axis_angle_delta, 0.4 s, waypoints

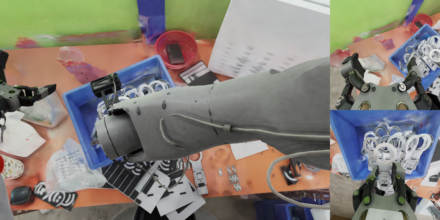R 384 119 198, 38 17 -91, 41 -91 0, 35. L 457 356 292, 78 -20 -60, -26 -96 -3, 121. Camera 198 13 851, 30 0 -95, 1 -100 0

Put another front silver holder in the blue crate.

right position: 1.1 3.8 -4.6; rotation: 0.23 -0.68 0.69 2.2; gripper: 2.0
